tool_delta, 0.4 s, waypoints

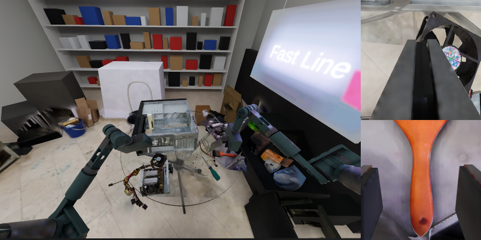R 306 616 512, -2 100 2, 12 -2 99, 37. L -198 573 463, 26 89 38, 95 -31 7, 0. Base. Camera 695, 0 61 80, 100 -1 0

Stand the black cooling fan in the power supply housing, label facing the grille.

R555481443500510500499 L496493522498502503500 B500500500
